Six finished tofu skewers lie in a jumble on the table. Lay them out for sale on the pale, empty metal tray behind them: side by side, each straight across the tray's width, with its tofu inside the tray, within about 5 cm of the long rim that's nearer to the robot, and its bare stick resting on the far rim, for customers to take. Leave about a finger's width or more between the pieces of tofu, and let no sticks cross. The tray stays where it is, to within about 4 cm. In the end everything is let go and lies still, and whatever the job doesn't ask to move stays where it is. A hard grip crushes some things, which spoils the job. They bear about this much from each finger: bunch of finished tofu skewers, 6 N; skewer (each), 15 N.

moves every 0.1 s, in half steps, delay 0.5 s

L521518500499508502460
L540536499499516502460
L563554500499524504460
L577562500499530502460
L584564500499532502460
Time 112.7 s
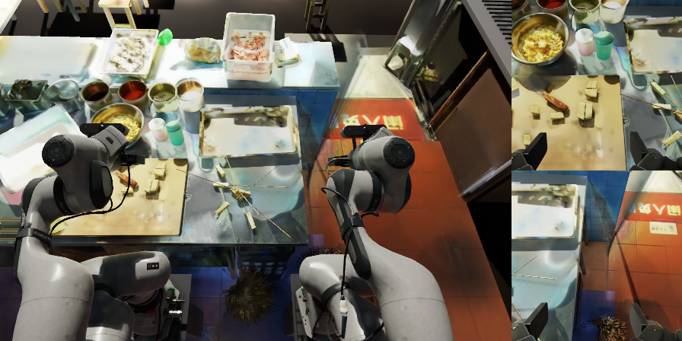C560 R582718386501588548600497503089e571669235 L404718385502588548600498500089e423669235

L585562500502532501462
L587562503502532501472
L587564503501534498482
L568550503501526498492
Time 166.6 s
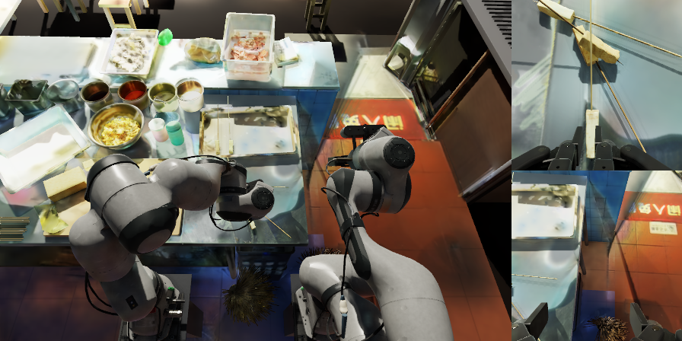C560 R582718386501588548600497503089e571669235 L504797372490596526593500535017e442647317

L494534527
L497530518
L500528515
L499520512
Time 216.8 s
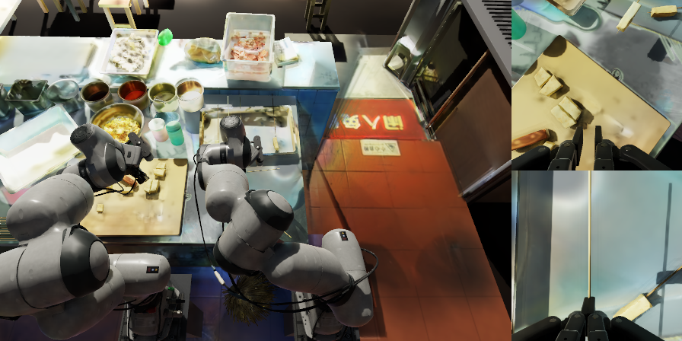C560 R498794420512599502513501401002e504674312 L405762394519597515564500423017e413642281

R519498597503440497498
R521502598503440497498
R521504598504440495498
R522504601504440495498
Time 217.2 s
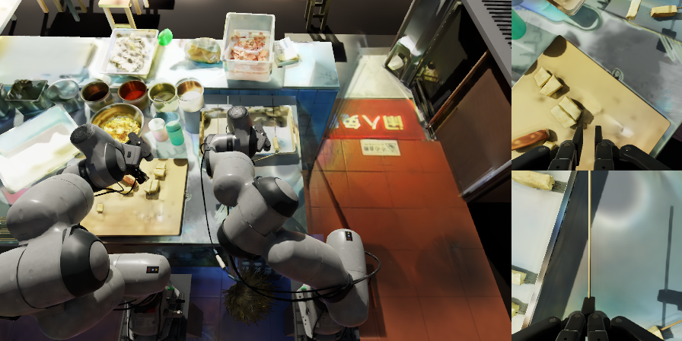C560 R502794431511599504539500408002e507674321 L405762394519597515564500423017e413642281

R522506601504440495498e534522575
R524508601504440493498e536524575
R524510601504440495498
R525510599504440495498
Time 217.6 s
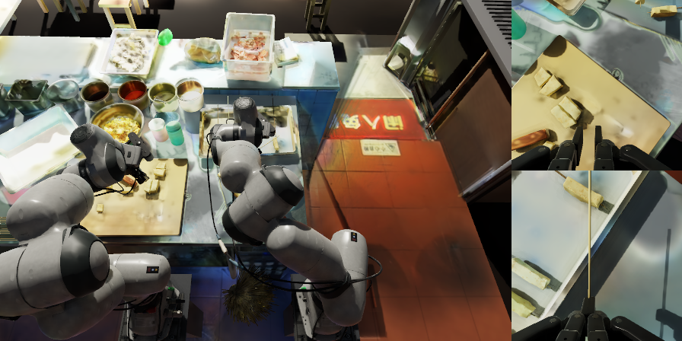C560 R506792443509599508563500422002e510675330 L405762394519597515564500423017e413642281

R525510599506440495498
R525512599506440495498
R525516599506440495498
R526522602504440495498
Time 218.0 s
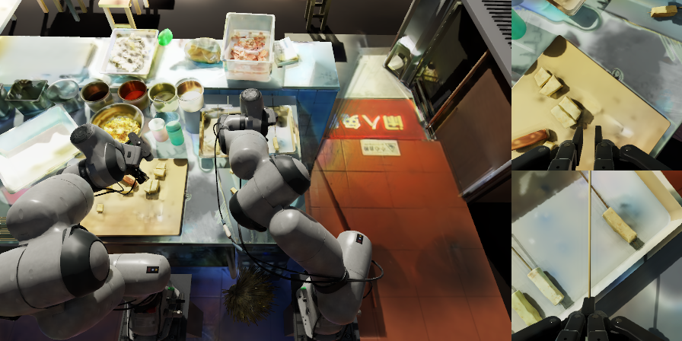C560 R511791455507599512582501443002e515677339 L405762394519597515564500423017e413642281

R528528604504440493498
R520528579502456494498
R516542567502466494498
R511550555500472494498
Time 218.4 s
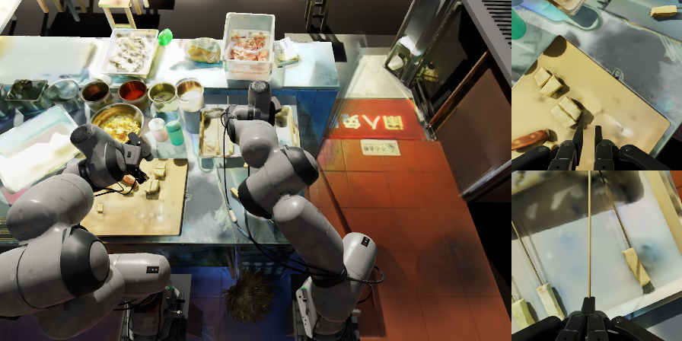C560 R515790468503599515595502467002e521679348 L405762394519597515564500423017e413642281

R507556548499474496498
R508556544497478495498
R508548536497482495498
R506544529497488497498
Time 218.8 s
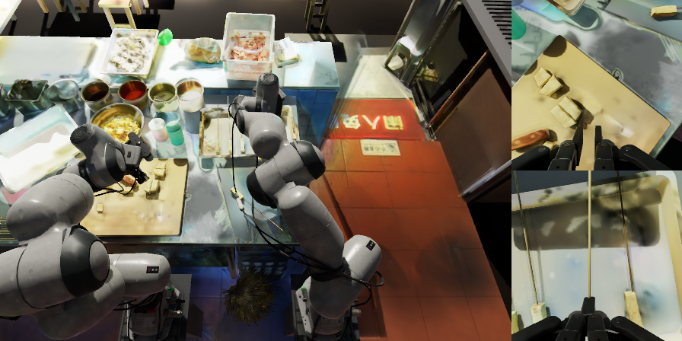C560 R519791480499598518600502491002e527684356 L405762394519597515564500423017e413642281

R502542521497490497498
R501542517497492497498
R502542513497494497498
R503542511497494497498
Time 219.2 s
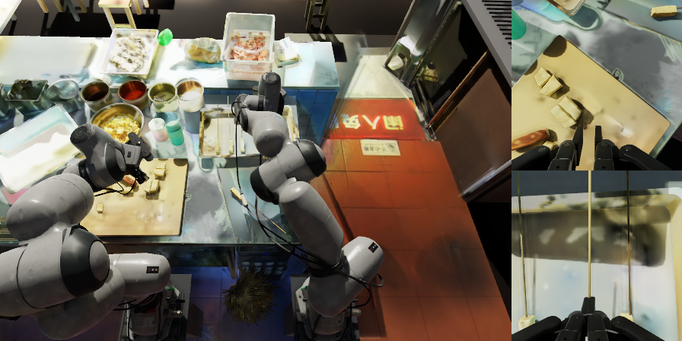C560 R521795486499598519600501501002e529690361 L405762394519597515564500423017e413642281

R503542511496494499498
R503540511
R502534509
R502530507
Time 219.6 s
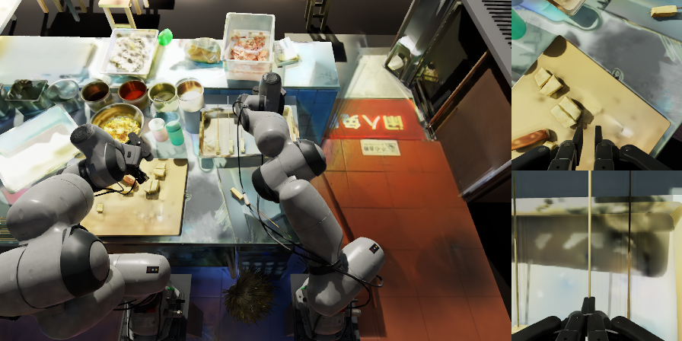C560 R521798488499598519600501504002e530693363 L405762394519597515564500423017e413642281

R501526504
R499524502
R499524502
R500524500
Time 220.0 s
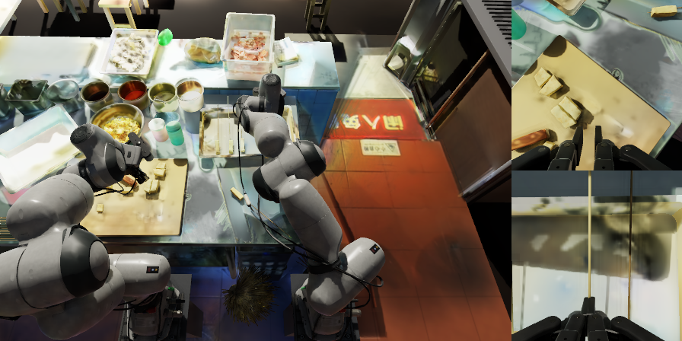C560 R522800490499598519600500504002e531696364 L405762394519597515564500423017e413642281

R501522502
R501516502
R502510501
R502504501
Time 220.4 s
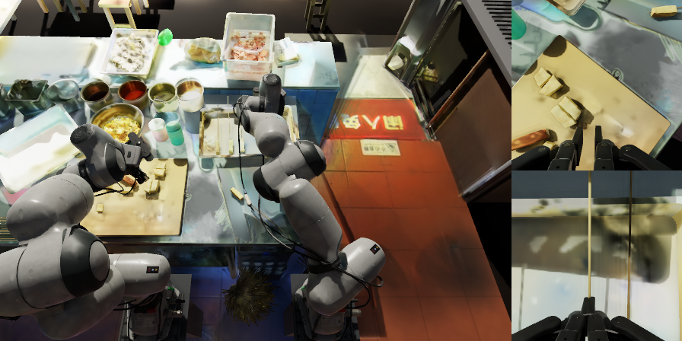C560 R522801490499598519600501505002e531697365 L405762394519597515564500423017e413642281

hold
hold
R502496499
hold
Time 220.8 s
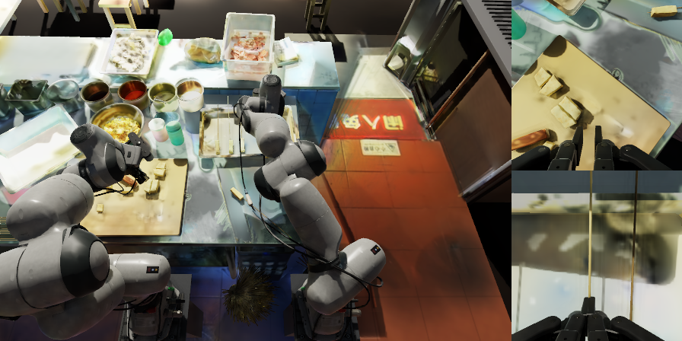C560 R522804490498598518600501506002e532699366 L405762394519597515564500423017e413642281

hold
hold
hold
hold
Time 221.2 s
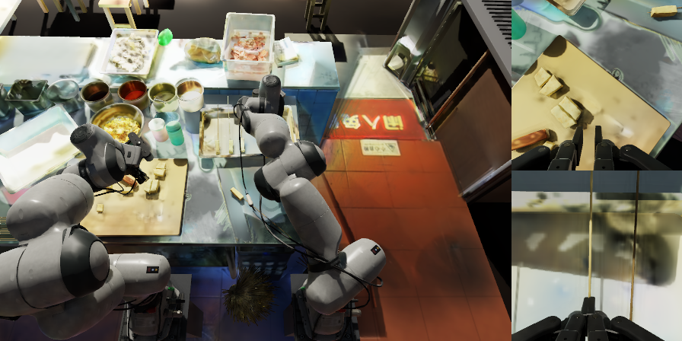C560 R522804490499598518600500507002e532699366 L405762394519597515564500423017e413642281

hold
hold
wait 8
R501492504
R500484513
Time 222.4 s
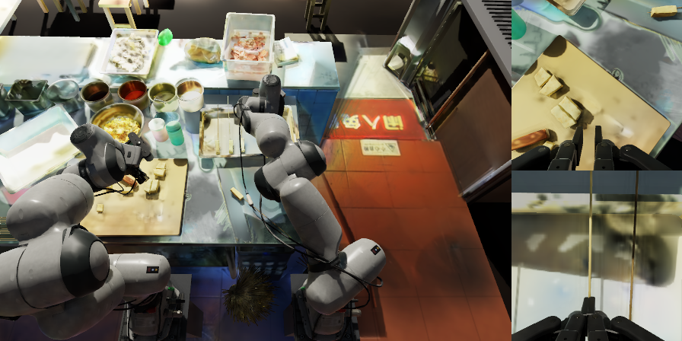C560 R522804491499598518600500507002e532699366 L405762394519597515564500423017e413642281

R498484529
R498488541
R498496541
R501508546
R500518544
R496522543
R495524538
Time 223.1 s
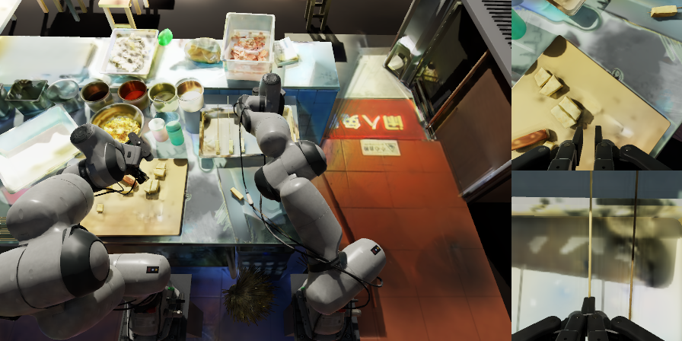C560 R521802492498598518600501507002e532699367 L405762394519597515564500423017e413642281

R494522536
R492520535
R492520533
R491520529
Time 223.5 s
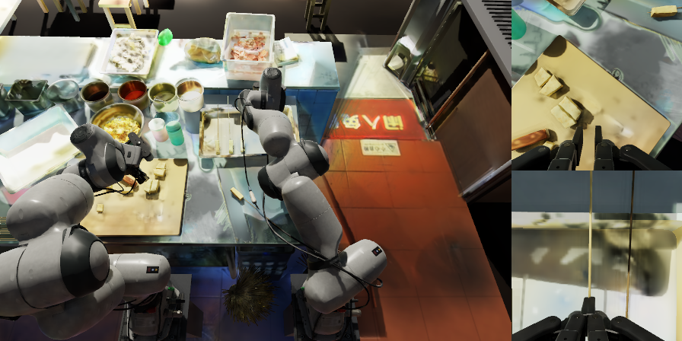C560 R522799496498598518600501507002e535703369 L405762394519597515564500423017e413642281

R491520522
R491520516
R491518510
R492516506
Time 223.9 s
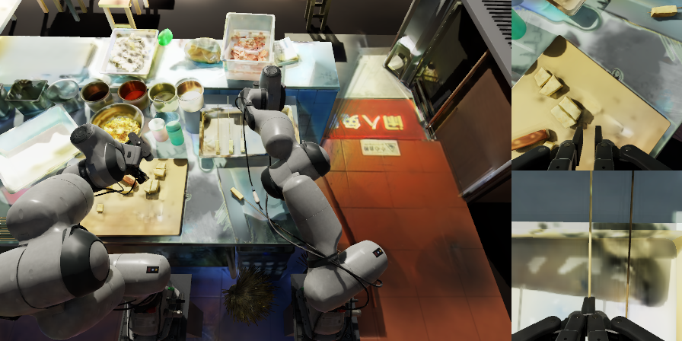C560 R522800499499598518600500506002e538708371 L405762394519597515564500423017e413642281

R493516504
R493516504
R494512507
R491504508
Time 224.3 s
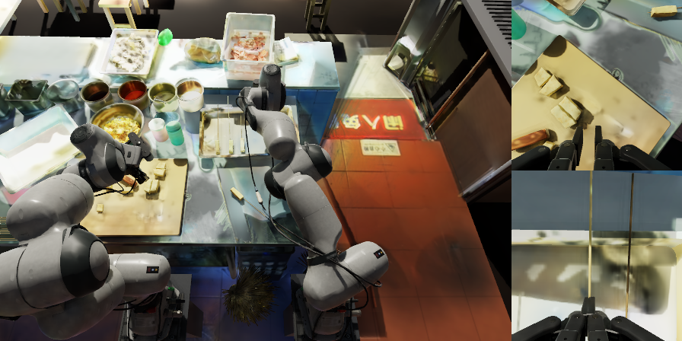C560 R522801502499598518600500506002e540713373 L405762394519597515564500423017e413642281

R491496508
R490490505
R493490502
R498494499
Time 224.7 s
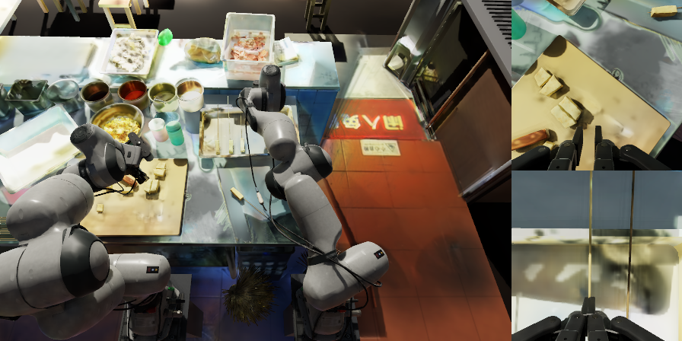C560 R522803502499599517600500506002e541715373 L405762394519597515564500423017e413642281

hold
R503502497
R503502497
R503502497
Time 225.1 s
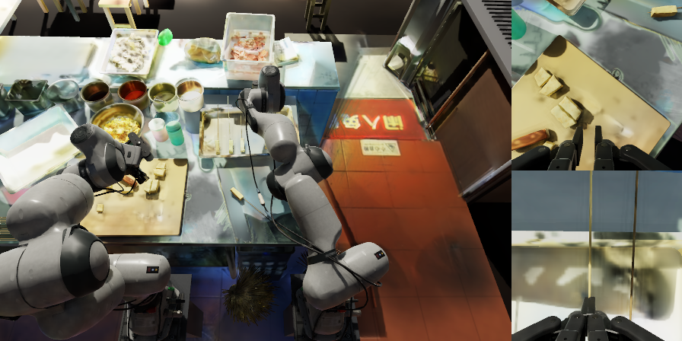C560 R521803503499598518600500506002e542718374 L405762394519597515564500423017e413642281

R501502496
R501502496
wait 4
R498496499
R498496499
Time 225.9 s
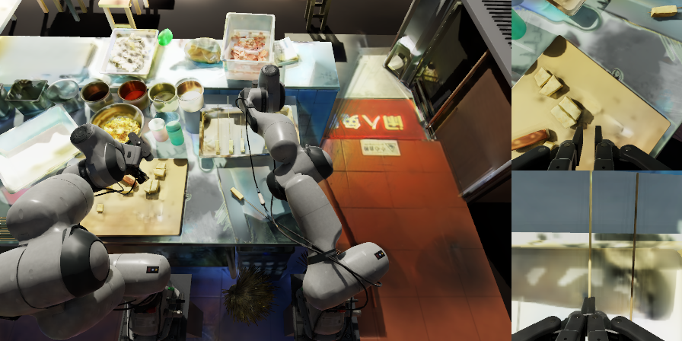C560 R521803503499598518600500506002e542718374 L405762394519597515564500423017e413642281

R498496499
hold
R502496501
hold
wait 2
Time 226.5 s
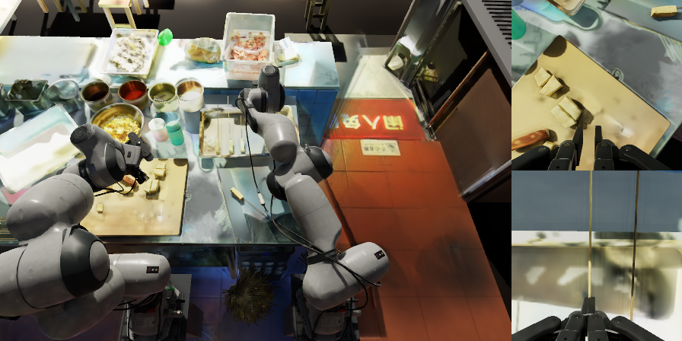C560 R521803503499598517600500506002e542718374 L405762394519597515564500423017e413642281

hold
hold
hold
hold
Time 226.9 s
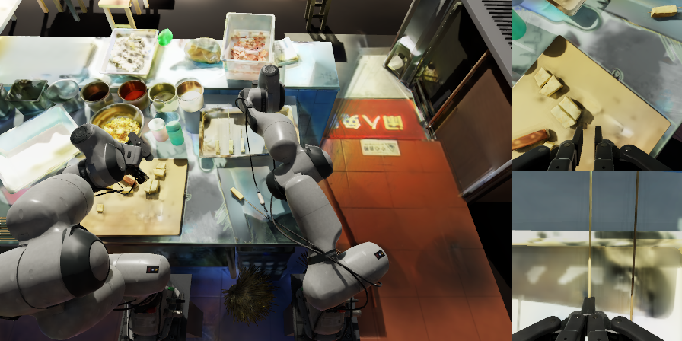C560 R521803502499599517600500506002e542717374 L405762394519597515564500423017e413642281

hold
hold
R499510502
R499518504
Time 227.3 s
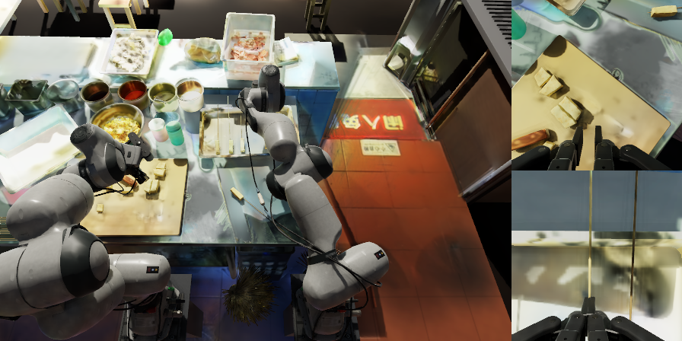C560 R521803502499598517600500506002e542717374 L405762394519597515564500423017e413642281

R499524504
R498532506
R500532508
R499530512
R498522514
R498516514
R496512513
R497508512
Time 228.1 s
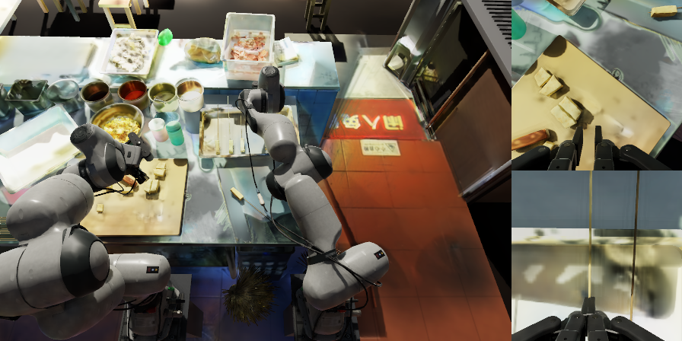C560 R521805502499599517600500506002e542718374 L405762394519597515564500423017e413642281

R495508511502502501515e512524503
R495508509502502501515
R495504509502504501512e510520503
R493496510
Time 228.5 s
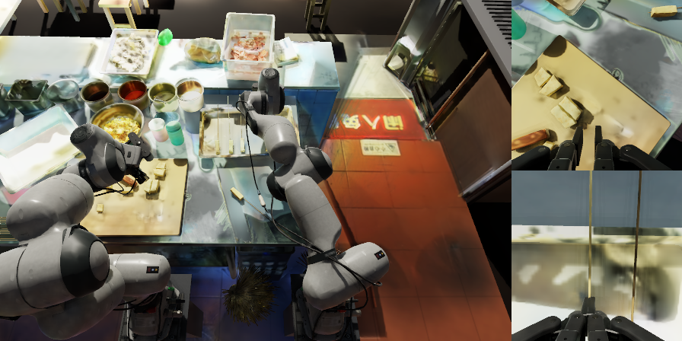C560 R522807502499599517600500507002e542720374 L405762394519597515564500423017e413642281

R488488511
R486484506
R489486501e494494498
R497492497
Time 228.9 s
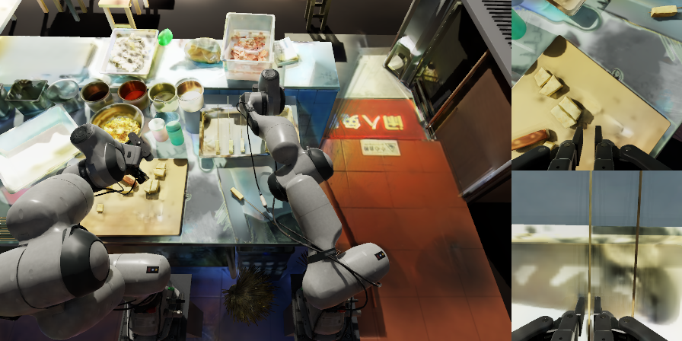C560 R522809502499599516600500506016e544722375 L405762394519597515564500423017e413642281

R503498497
R506502495
R505502497e492490498
R505474497
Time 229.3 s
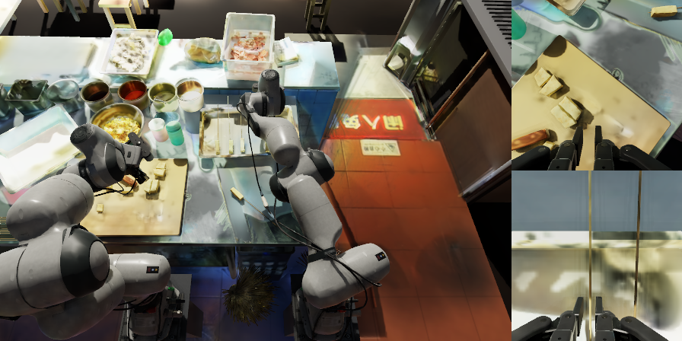C560 R521808504499598518600500505017e545724375 L405762394519597515564500423017e413642281

R502448499e483450495
R503420488 L513504500500506500500
R509402476 L525508501500512500500
R509398461 L537512503500516500500
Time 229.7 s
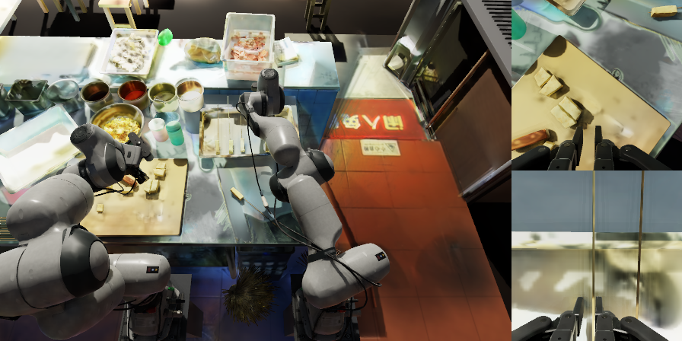C560 R521808504499598518600500506017e545724375 L405762394519597515564500423017e413642281

R517414434 L553516505500522500500
R528434412 L561520506501524498500
R535452396499498504500 L567522505501528498500
R529472402 L553518505501522498500
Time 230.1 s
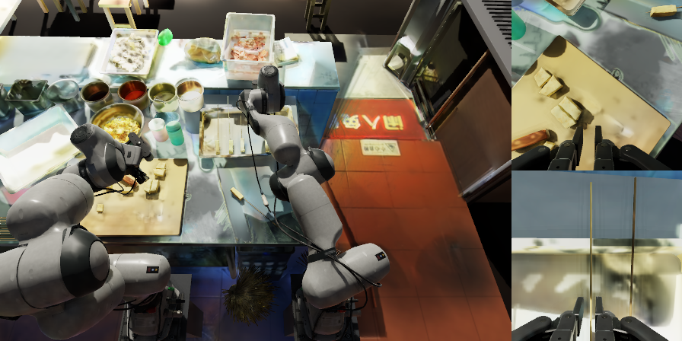C560 R522802505500598519600499505017e544720375 L405762394519597515563500422017e413642281

R535488387496500505500 L555518506500522500500
R541496383496498505500 L559518505500526500500
R544490381498498506500 L569520508500530500500
R532484399500498506500 L558516507501524498500
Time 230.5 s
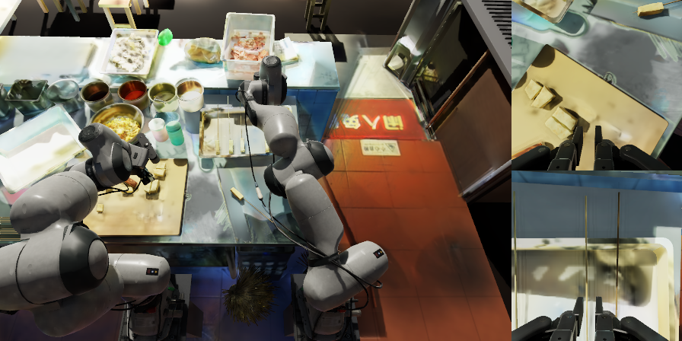C560 R524789502501598520600498505017e539704371 L411764395520597513554500416017e412641283

R529478396502498509500 L558518509501524498500
R529474394504498507500 L560518509501526498500
R535474387504498507500 L566520509500530500500
R529476402504498507500 L556516508498524499500
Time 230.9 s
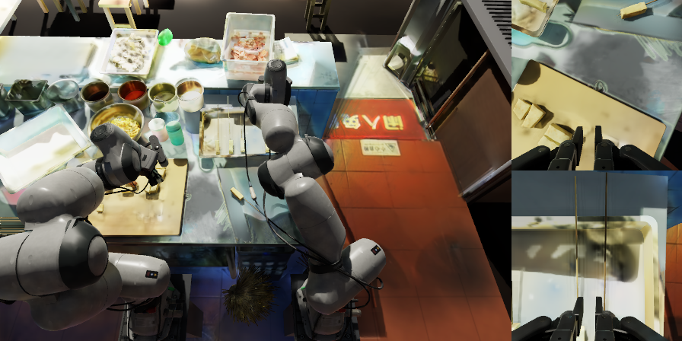C560 R530786491503598519600497504017e534689363 L418767395521597510543500410017e411641286

R530476400504496507500 L558518509498524499500
R532474399505496506500 L562520510500526500500
R536474392505496506500 L568522510501530498500
R529476409505496506500e545420434 L558518509501524498500
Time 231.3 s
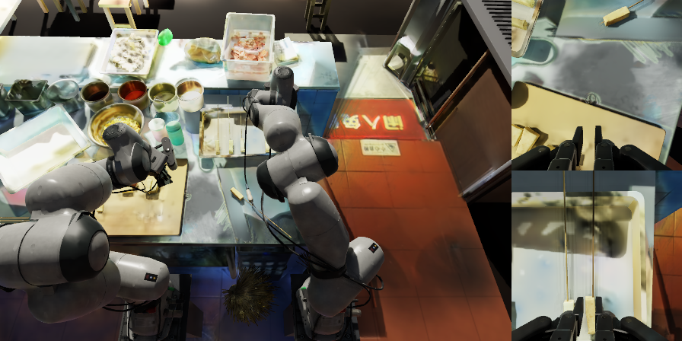C560 R535785480502598518600497503017e534678356 L427769395523597508531500405017e411640291

R530474405505496506500e553420432 L558518509498524499500
R533472403505496504500 L560518509500526500500
R535470396505498506500 L568520510500530500500
R525474409505498506500 L558518509500524500500
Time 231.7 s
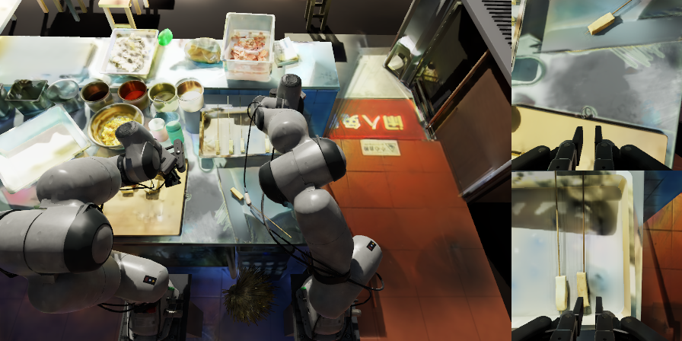C560 R540782468502598518600498502017e535668348 L435772396523597504517500402017e412640296

R525472407505500506500 L558520509498524499500
R530472407507500506500 L560520509499526498500
R535472402507500506500 L566520509501530498500
R525476416507500506500 L556516508501524498500
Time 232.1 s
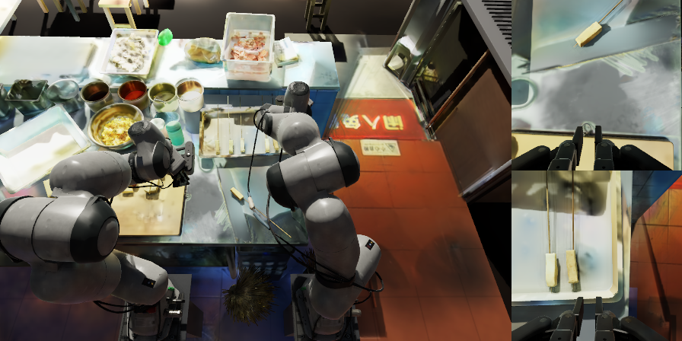C560 R546780457502598519600498503017e540660341 L443775397524597501504500400017e414640301

R526474414506500508500 L558518507500524500500
R526472412508500509500 L560518507500526500500
R532470407507500511500 L568520510500528500500
R518474420507500512500 L558518509498524499500
